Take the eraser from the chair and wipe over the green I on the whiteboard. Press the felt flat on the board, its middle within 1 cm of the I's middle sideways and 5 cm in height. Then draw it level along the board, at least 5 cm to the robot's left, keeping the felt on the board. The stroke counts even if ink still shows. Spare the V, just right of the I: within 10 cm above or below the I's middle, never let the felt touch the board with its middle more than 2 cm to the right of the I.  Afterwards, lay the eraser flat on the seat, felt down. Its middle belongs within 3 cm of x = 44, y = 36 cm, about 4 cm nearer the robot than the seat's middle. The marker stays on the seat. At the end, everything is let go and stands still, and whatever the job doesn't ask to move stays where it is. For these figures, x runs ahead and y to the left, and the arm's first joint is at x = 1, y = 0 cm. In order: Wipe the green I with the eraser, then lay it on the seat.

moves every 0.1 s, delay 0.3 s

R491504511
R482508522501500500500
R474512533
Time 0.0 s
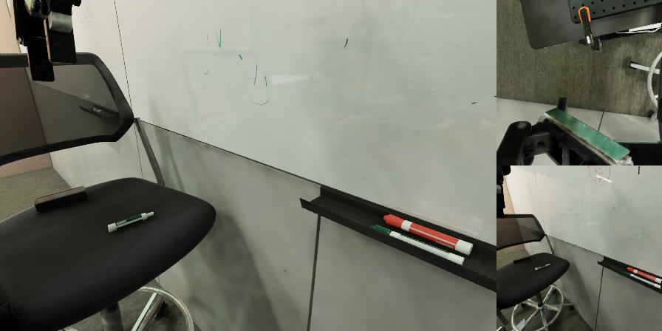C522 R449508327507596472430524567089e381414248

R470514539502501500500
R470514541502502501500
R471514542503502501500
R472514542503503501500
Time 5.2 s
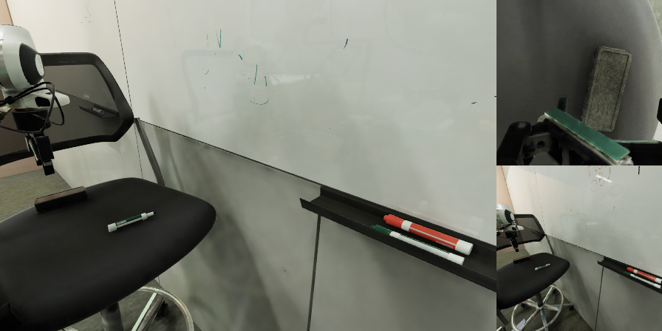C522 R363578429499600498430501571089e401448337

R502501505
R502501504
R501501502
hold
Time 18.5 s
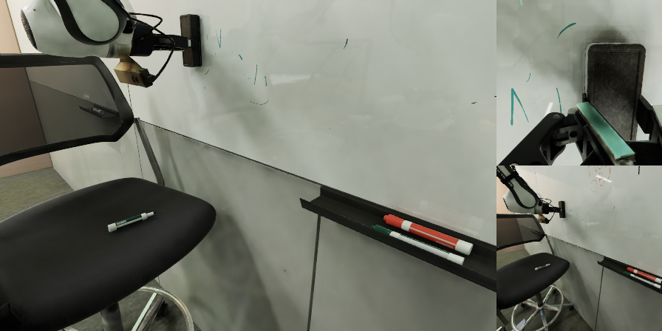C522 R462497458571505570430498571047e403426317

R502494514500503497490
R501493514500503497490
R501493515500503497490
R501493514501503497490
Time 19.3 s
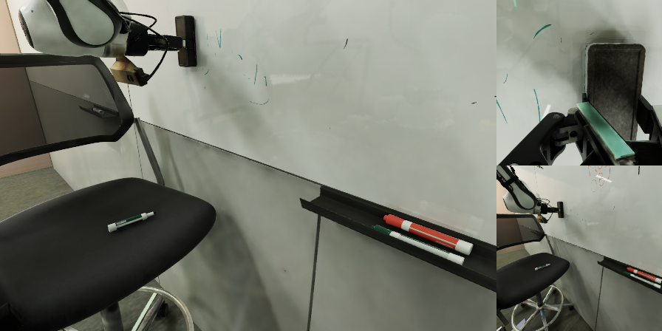C522 R458497462571506570430498571047e402428320

R507493509500503496490
R507493509501503497490
R507493508501503497490
R507493508501503497490
R507493508501503497490
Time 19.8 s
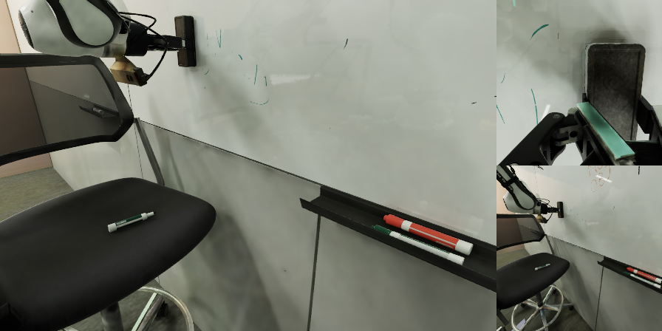C522 R458497463571506570430499571047e402428320

R496495498498503499490
R485497488494503501490
R480498483493503502490
R471502474487502506490
R467505465482502510490
R464509457479502513490
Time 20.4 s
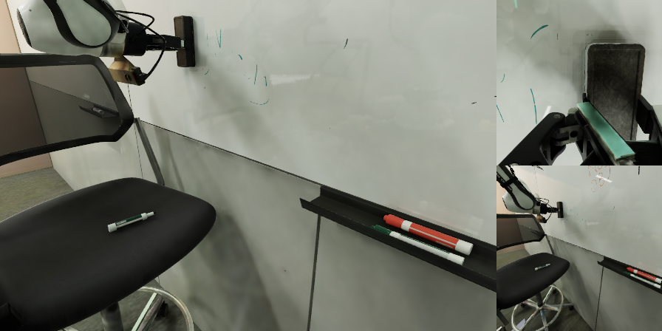C522 R456497463572508569431500572047e402428319

R462510453478502514490
R471508459483501511490
R471512459483501510490
R471518458482501511490
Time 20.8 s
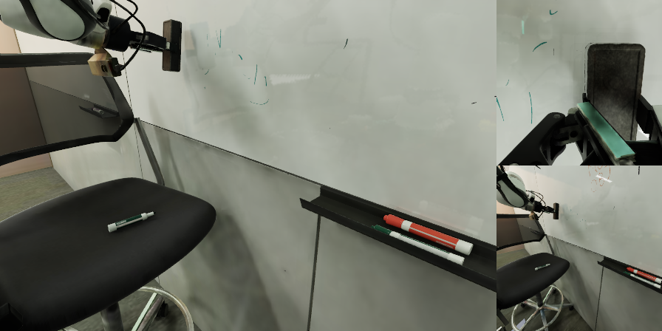C522 R446501457571528565431504573047e401424314

R474519461483502510490
R472520460483502511490
R470523459483502512490
R472522461484501511490
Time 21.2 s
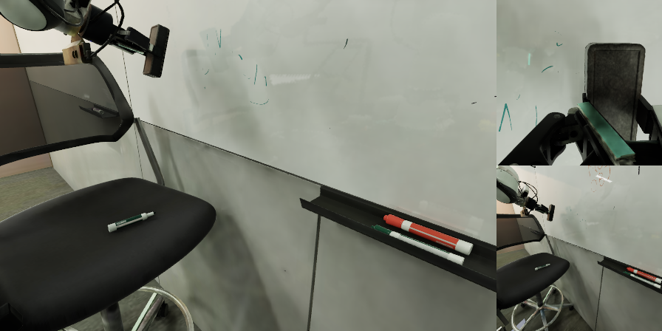C522 R438505449567546559431508572047e400420309

R471525460484501512490
R471527459484501512490
R471528459484502512490
R471530459484502513490
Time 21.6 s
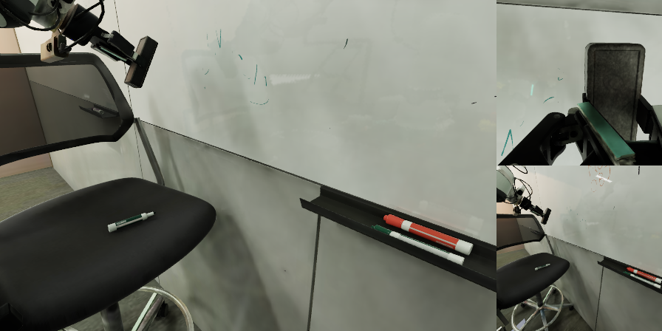C522 R430510444562559551431510572047e400419306

R472531459484502513490
R473533458484502513490
R474534458484502512490
R474536458485502512490
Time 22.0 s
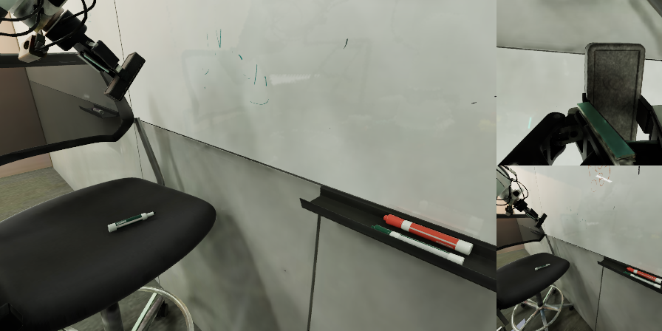C522 R420520436553575541431510571047e399418305

R474538459485502512490
R481530466487502509490
R482532468488502510490
R481535469487502511490
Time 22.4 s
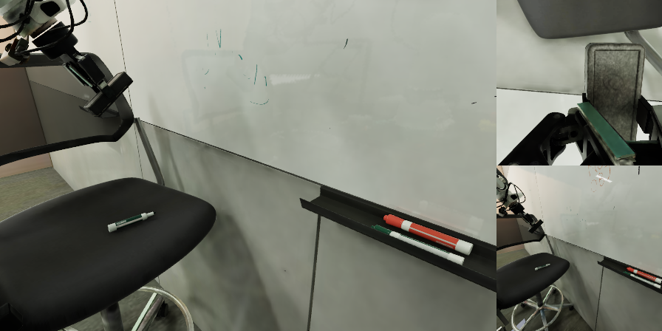C522 R412528429544584532430509571047e399419305

R478541467486502512490
R482534471488501509490
R482536472489501510490
R480539472489501511490
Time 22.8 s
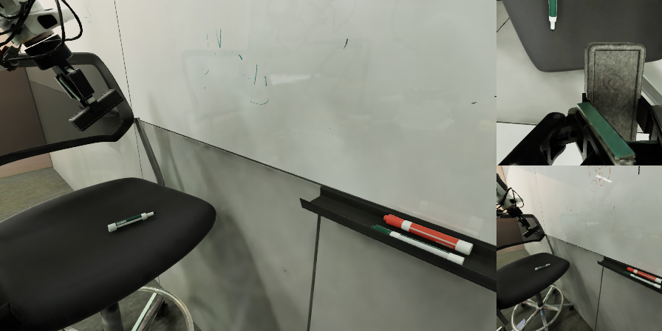C522 R406538423534592522431508571047e399419307

R478543471488501513490
R483535475491500511490
R483537476491500511490
R482540476491500512490
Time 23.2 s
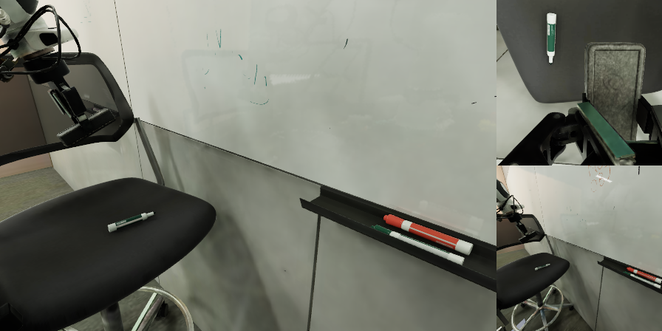C522 R400547418525596513431508572047e399422310

R480545474490500514490
R484537477491500511490
R485539479492500512490
R484541479492500513490
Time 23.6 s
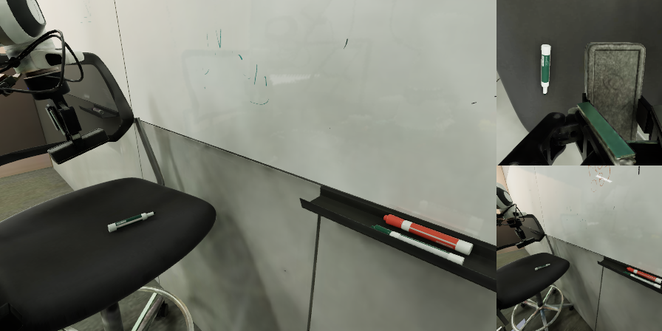C522 R395558414514599507430505571047e401425315

R482546479491500514490
R486538482493500511490
R487540484494500507490
R487542486496500504490
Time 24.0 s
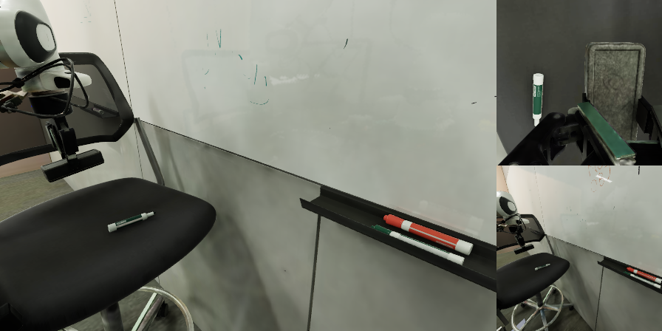C522 R392569411502600501430501571047e404429320

R485547485497499503490
R488539486497499502490
R491538487497499501490
R494534489497500500490
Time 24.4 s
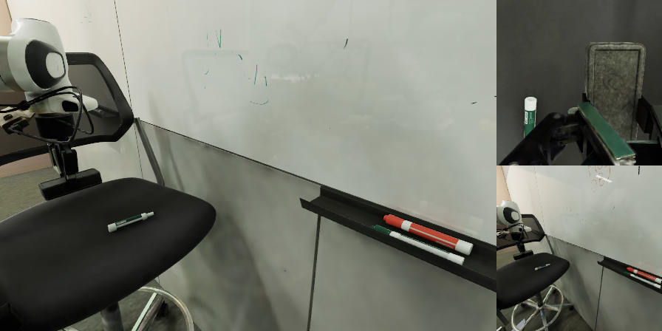C522 R390578409497600498430499572047e406433325

R496531491497500499490
R498528491497500498490
R499525491497501498490
R499521491497501498490
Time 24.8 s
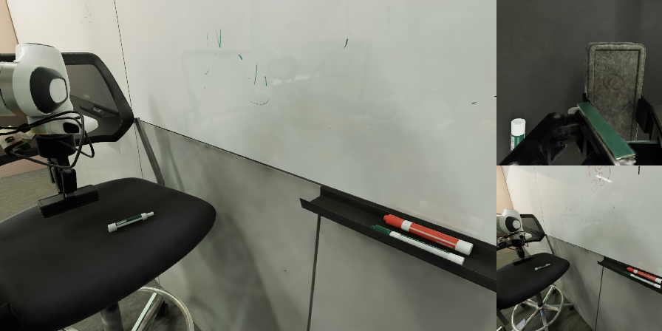C522 R387589407494600498429497571047e407440330

R499518490497501498490
R500516490498501497490
R500512490498501497490
R500512490497501497490
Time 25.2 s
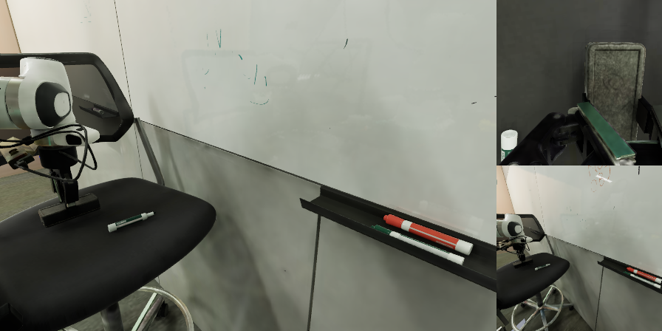C522 R387595407494600498429497570047e408443333

R500512490497501498490
R501513490497501498490
R501511489497501498490
R501509489497501497490
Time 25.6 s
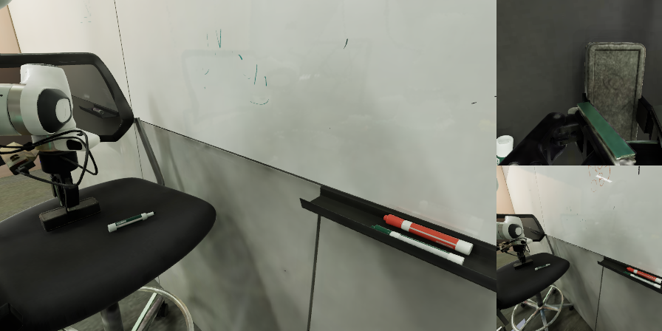C522 R386597407494600498429497570047e408445335

R501507489497501497490
R501506489498501497490
R501506489497501498490
R502506489497501498490
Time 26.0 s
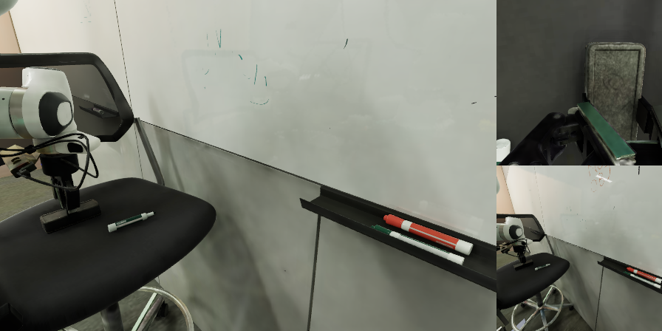C522 R386599408494600498429497570047e408446335

R501506489497501498490e491499501
R501505489497501498490e491499500
R501505489
R501504489498501500519
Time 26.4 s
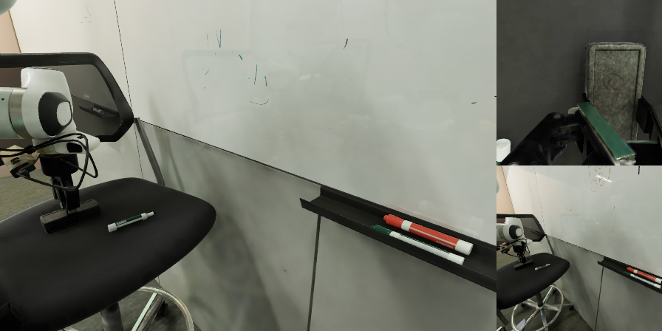C522 R386599408495600498429498571047e407446335

R501504489497501500519
R501504489497501500519
R500503490498501501513
R498499494
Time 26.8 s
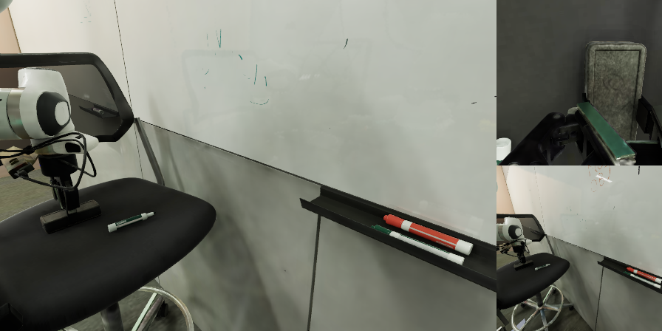C522 R386599407497600498429499571050e405446336

R498496498
R499495500
R499495501
R499495501
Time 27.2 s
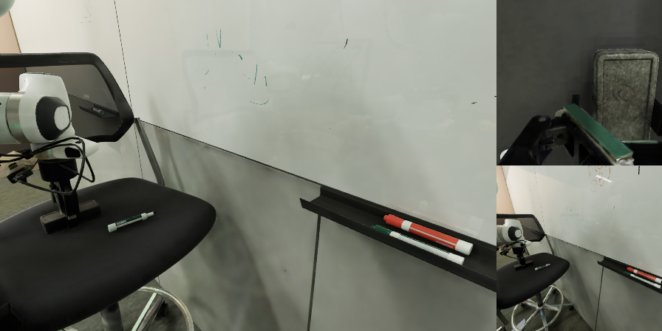C522 R387602405496600495431501572066e405447336

R500495501
R500496500
R500497499
R500486498
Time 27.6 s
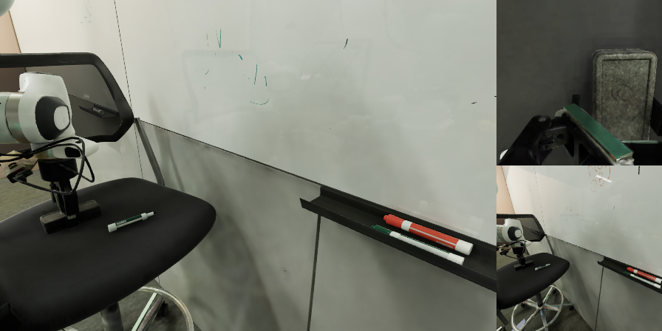C522 R387601405496600496430500572066e405447336

R500475498
R500454498499500500514
R502437497499500500514
R503428496499500499521
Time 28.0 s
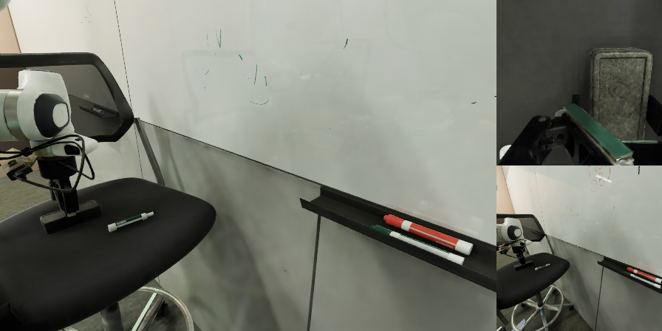C522 R386599405496600496430500571066e405445335

R504425494499500499512
R504448493499500499509
R504471492
R504491493
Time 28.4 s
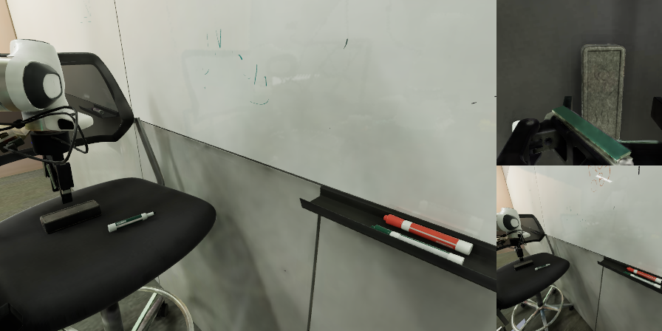C522 R385580407496600497430500571087e405435327

R503503495
R503505498
R503504501
R502503503
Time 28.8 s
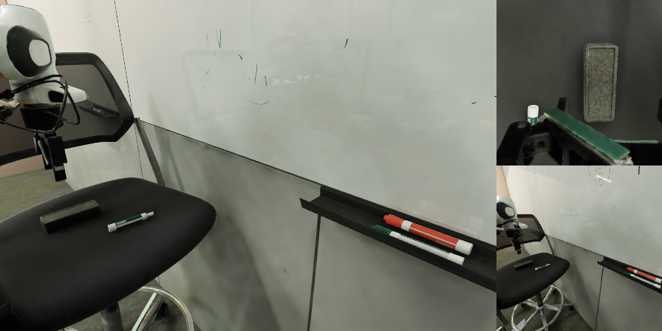C522 R386572405497600496429500571089e404429320

R501503503
R499503503
R498502503
R499502503
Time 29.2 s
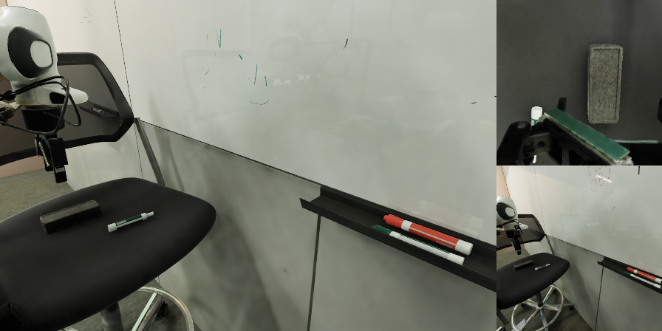C522 R387572404497600496430500571089e405429320

R500501504
R500500503
hold
hold
